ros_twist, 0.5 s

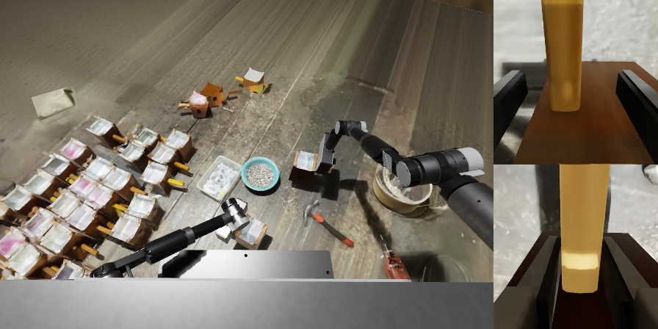R 662 -327 167, 0 -1 -100, -96 26 0, 18. L 394 51 118, -1 -1 -100, 87 -49 0, 48. Base. Camera 149 -3 1113, 49 0 -87, 0 -100 0

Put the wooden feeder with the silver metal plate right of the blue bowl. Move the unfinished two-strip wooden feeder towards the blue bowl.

right_twist: {linear: {x: 0.000, y: 0.000, z: 0.000}, angular: {x: 0.00, y: 0.00, z: 0.00}}
right_gripper: {position: 0.000}
left_twist: {linear: {x: 0.007, y: 0.012, z: 0.058}, angular: {x: 0.00, y: 0.00, z: 0.00}}
left_gripper: {position: 0.048}
cmd_vel: {linear: {x: 0.000, y: 0.000}, angular: {z: 0.000}}
